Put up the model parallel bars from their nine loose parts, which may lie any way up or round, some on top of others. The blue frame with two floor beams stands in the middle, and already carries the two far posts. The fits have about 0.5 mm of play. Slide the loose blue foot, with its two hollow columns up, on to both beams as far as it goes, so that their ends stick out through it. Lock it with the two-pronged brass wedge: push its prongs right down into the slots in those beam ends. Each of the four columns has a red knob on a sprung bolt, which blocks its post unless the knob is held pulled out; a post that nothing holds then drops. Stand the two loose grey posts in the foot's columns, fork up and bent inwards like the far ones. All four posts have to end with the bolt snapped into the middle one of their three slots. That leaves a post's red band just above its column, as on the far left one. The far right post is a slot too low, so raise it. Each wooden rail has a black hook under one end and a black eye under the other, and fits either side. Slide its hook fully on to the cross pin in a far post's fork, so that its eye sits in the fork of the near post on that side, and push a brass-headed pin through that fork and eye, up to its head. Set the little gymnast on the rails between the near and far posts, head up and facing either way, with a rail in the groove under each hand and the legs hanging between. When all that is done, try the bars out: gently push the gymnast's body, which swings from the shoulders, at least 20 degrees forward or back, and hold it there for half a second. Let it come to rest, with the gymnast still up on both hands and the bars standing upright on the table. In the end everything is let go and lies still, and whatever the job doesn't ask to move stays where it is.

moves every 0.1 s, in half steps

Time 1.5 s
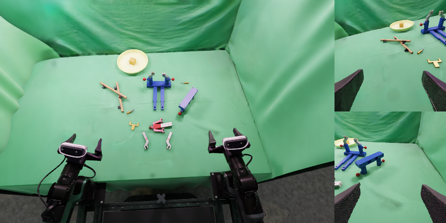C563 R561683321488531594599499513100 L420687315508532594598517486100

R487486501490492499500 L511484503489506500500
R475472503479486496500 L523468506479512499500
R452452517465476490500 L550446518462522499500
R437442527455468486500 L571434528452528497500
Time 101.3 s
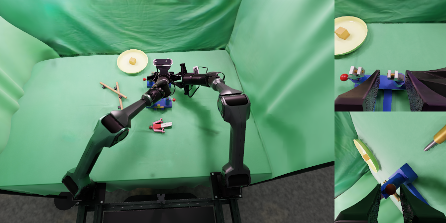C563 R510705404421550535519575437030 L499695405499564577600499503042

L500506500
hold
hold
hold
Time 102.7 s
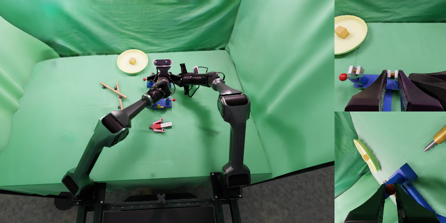C563 R510705404421550535519575437016 L499696405499564577600499503019

R517498500
R520498500
R520496500
R520498500
R518498498
R517496500
R517498500
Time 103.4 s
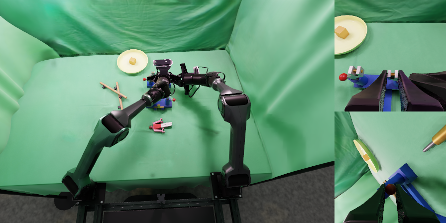C563 R510705404421550535519575437016 L499696405499564577600499503019

R517498500
R514498500
R508498500
R506498500
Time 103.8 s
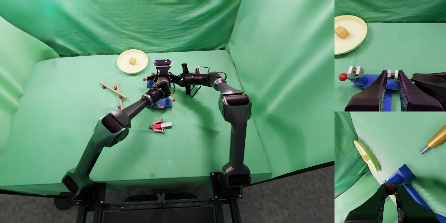C563 R512705404421550535519575437016 L499696405499564577600499503019

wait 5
L501488499
L500478497
L503468497501500501490
L503460497503500503490
L499468499
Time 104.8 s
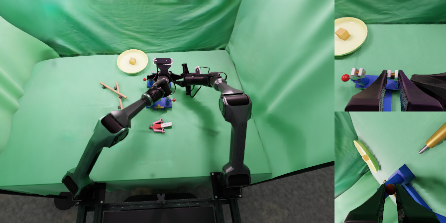C563 R512705404421550535519575437016 L499693405499564577600499503019

L499476499
L500484500
L500486500
L500486500
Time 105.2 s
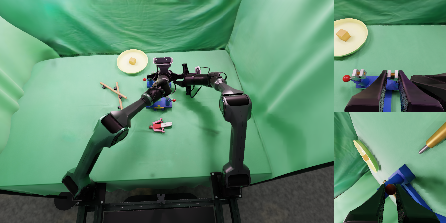C563 R512705404421550535519575437016 L499692405499564577600499503019

L500486500
L500490500
L500494500
hold
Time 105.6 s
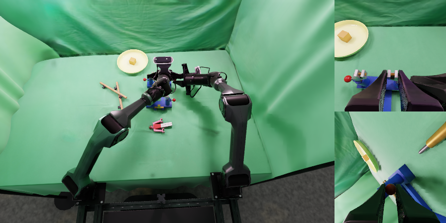C563 R512705404421550535519575437016 L499691405498563577600499503019

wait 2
R496500501
R492502500
R492502500500500500514
R493502499500500500514
R493502499500500500509
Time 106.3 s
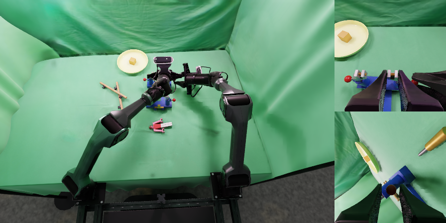C563 R514704405421550536519575437029 L499691405498563577600499503019

R484504496
R477506492
R476506493
R477506492
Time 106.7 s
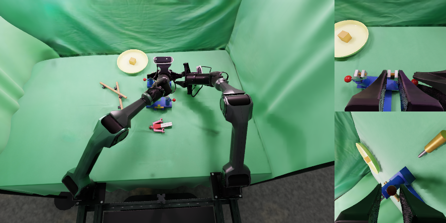C563 R514704405421550536519575437029 L499691405498563577600499503019

R483506494
R489504497 L500504500
R494504497 L501508499
R501504501 L503514500
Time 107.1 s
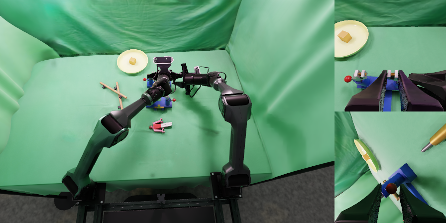C563 R511704404421550535520576438029 L499691405498563577600499503019

R501504501 L503520500
R503504500 L503520500
L503520500
L501518499
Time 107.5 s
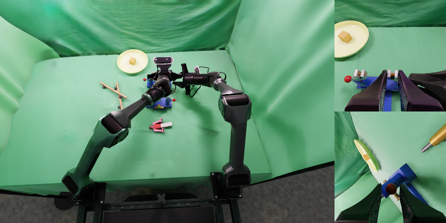C563 R511704404421550535519575437029 L499691405498563578600500503019

L501518499
L501518499
L503516500
L501514499
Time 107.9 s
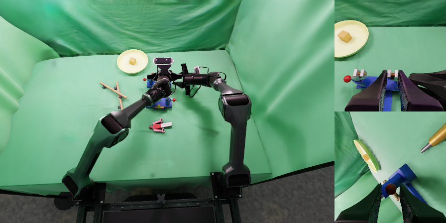C563 R511704404421550535519575437029 L499692405498563578600500503019

L501512499
L500512500
L500508500
L500508500
L500508500
L500506500
L500506500
L500506500
L500504500
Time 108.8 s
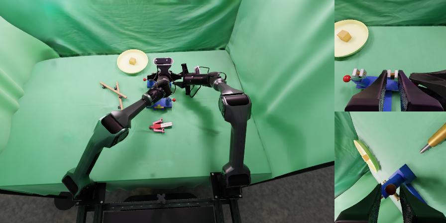C563 R512704404421550535519575437029 L499692405498563578600500503019

L500504500
hold
hold
hold
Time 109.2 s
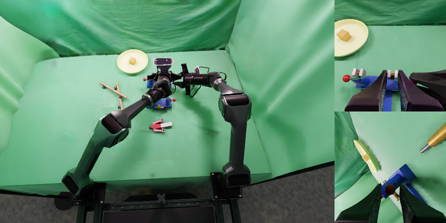C563 R512704404421550535519575437029 L499693405498563578600500503019

L500498500501500501490
L499496499
L499496499
hold
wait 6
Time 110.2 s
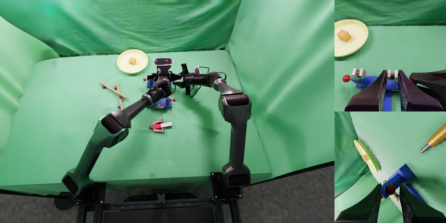C563 R512704404421550535519575437029 L499693405498563578600500503019

hold
hold
L499500499501500501490
hold
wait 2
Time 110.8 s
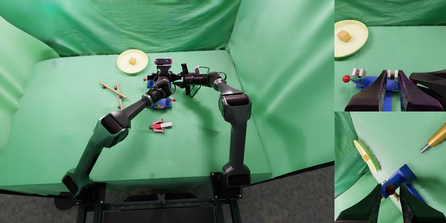C563 R512704404421550535519575437029 L499693405498562578600500503019

hold
R494498500
R487498499
R490498499
R490498499
R490498499500502500479
R493498499500502500479
R492496500501500499490
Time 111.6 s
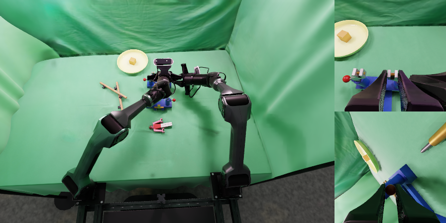C563 R511705404421550536519575437016 L499693405498562578600500503019

R496498499500500500492
R497498500500500500492
R497498500500500500492
R503498500
R508498500
R514498500
R517498500
R514498500
R513498499
R513498499
R513498499
R513498499
R513498499
R513498499
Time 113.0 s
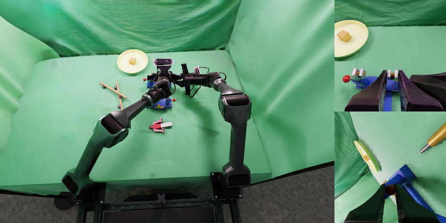C563 R512705404421550536519575437016 L499693405498562578600500503019

R510498499
R506498500
hold
hold
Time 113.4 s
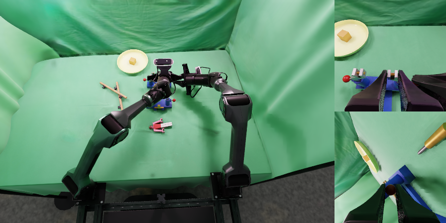C563 R513705404421550536519575437016 L499693404498562578600500503019

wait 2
L501488501503502500490
L503476500
L503478500
L503480500
L503482500
L503482500
L503482500
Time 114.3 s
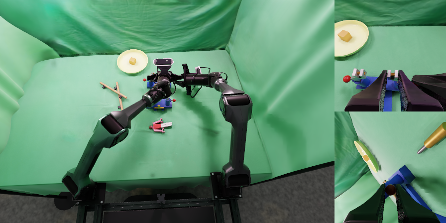C563 R513705404421550535519575437016 L499692404497562578600500503019

L503482500
L503486500
L501490501
L501492501
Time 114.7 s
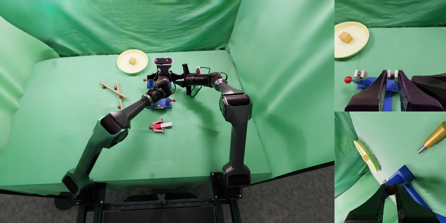C563 R513705404421550535519575437016 L499691404498562579600500503019

L501494501
L501496501
L501498501
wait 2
R496500501
R492502500
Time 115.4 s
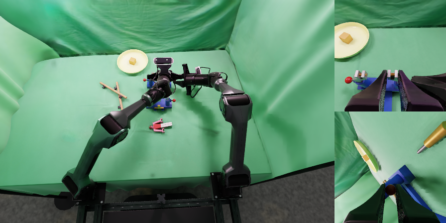C563 R513705404421550535519575437016 L499690404498562579600500503019

R492502500500500500514
R493502499500500500514
R494502500500500500509
R493504499
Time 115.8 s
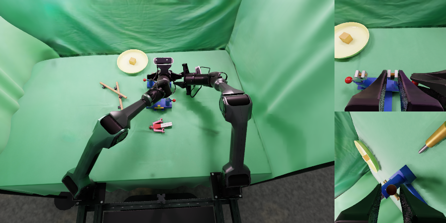C563 R513704404421550535519575437029 L499690404498562579600500503019

R493504499
R494504497
R494506497
R494504497
R494504497 L500506500
R494504497 L500510500
R496504496 L499514499
R497504497 L499516499500498503490
R499504499 L499520499
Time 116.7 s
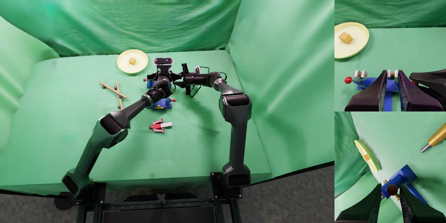C563 R512704404421549535519575437029 L499691404498561579600500502019

R500504497 L499520499
R501504499 L500520500
L500520500
L500518500
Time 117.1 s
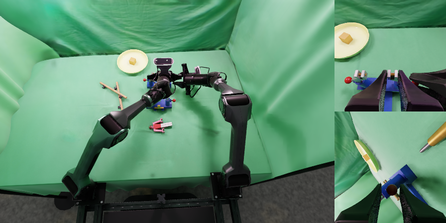C563 R512704404421549535519575437029 L499691404498561579600501502019

L500518500
L500518500
L500518500
L500518500
L500516500
L500512500
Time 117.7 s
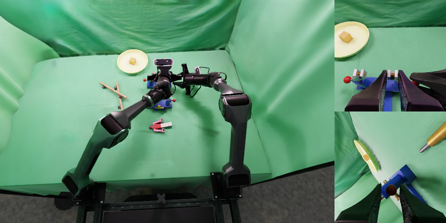C563 R512704404421550535519575437029 L499692404497561579600501503019

L500508500
hold
hold
hold
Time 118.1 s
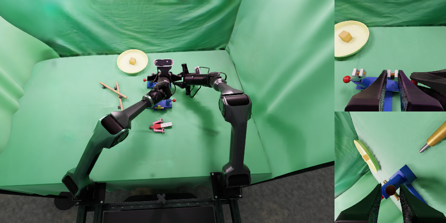C563 R512704404421550535519575437029 L499693404497561579600501503019

L499500499500500503490
L496500499501498504490
hold
hold
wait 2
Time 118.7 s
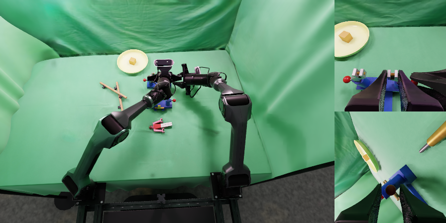C563 R512704404421550535519575437029 L499693404496561579600501503019

hold
L499500499501500504490
hold
hold
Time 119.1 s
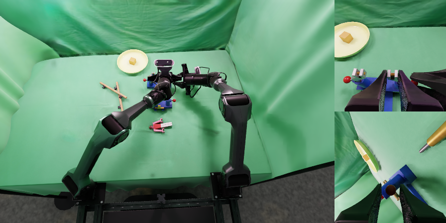C563 R512704404421550535519575437029 L499693404496560580600502504019

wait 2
R494500497
R487500496
R487498496
R487496499
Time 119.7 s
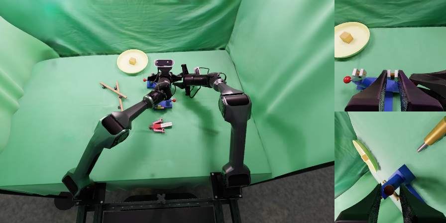C563 R512705403421550535519575436029 L499693404496560580600502504019

R490496499
R492494500503498500479
R494494500503500500479
R494496500501500499490
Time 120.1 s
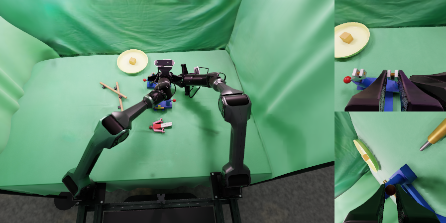C563 R511705404421549535519575437016 L499693404496560580600503503019

R494498497501498499492
R496498499501498499492
R500498500501500499492
R506498500
R511498500
R516500501
R516498498
R516498498
R514498500
R514498500
R514498500
R514498500
R514498500
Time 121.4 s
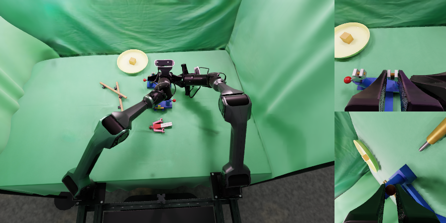C563 R512705404421550535519575437016 L499693404496560580600503503019

R511498500
R508498500
hold
hold
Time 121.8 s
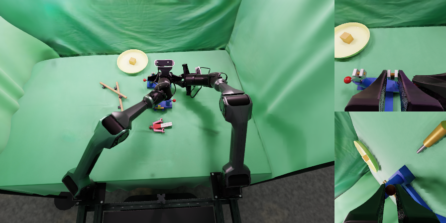C563 R513705404421550535519575437016 L499693404495560580600503503019

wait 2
L500488500501500499490
L501478499504500499490
L501478499
L501480499
L500480500
L500482500
L500482500
L500484500
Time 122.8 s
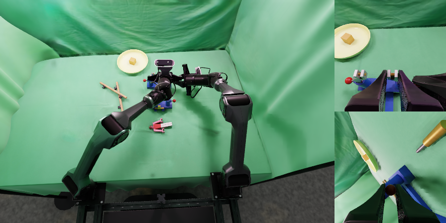C563 R513705403421550535519575437016 L499692404495559580600504503019

L501488501
L501492501
L501494501
L501494501
L501496501
L501496501
L501496501
L501496501
L501496501
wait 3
R496500501
R492502500
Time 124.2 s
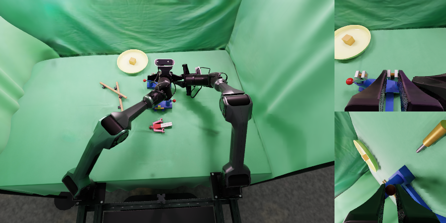C563 R513705403420550535519575437016 L499691404495559581600504503019

R492502500500500500514
R493502499500500500514
R494502500499500501509
R493502499
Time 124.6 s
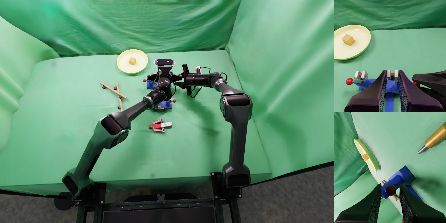C563 R513704404421550535521576439029 L499691404495559581600504503019

R491502497494502503500
R490502499
R490504499
R491502497
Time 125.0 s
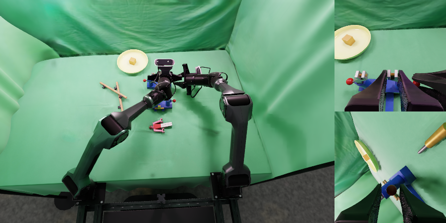C563 R513704404421550535520576438029 L499691404495559581600504503019

R491504497 L500506500
R494504497 L501512499
R496504499 L501512499
L501516499
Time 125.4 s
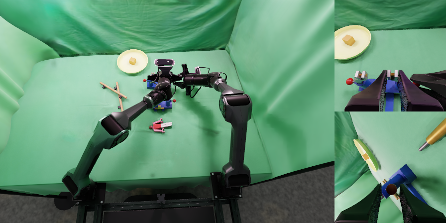C563 R512704403420550535520575437029 L499691404495558581600504503019

L503522500500502500490
L503520500
L501518499
L501518499
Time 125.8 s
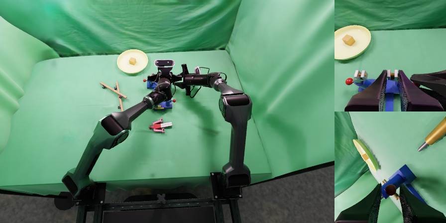C563 R512705403420550535520575437029 L499691404495558581600504503019

L501516499
L501516499
L501516499
L501514499
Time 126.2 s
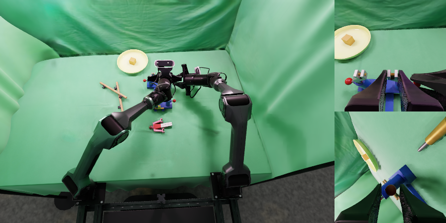C563 R512705403420550535519575437029 L499692404495558582600504503019

L500510500
L500508500
L499508499
L499508499
L499506499
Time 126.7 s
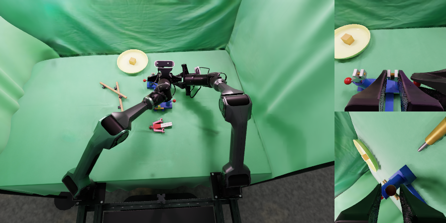C563 R512705403420550535519575437029 L499693404495558581600504503019

hold
hold
hold
L500498500501500499490
L499496499503500500490
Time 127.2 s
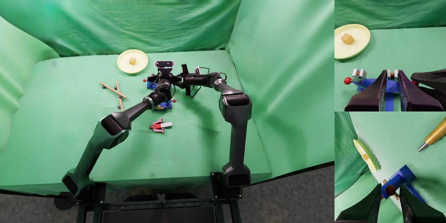C563 R512705403420550535519575437029 L499693403495558581600504503019

hold
hold
hold
hold
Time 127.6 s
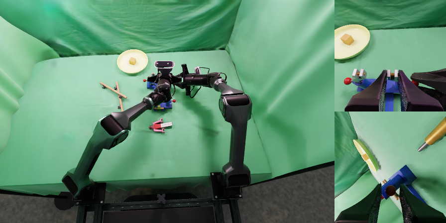C563 R512705403420550535519575437029 L499693403496557582600504502019

hold
hold
hold
hold
L499500499501498501490
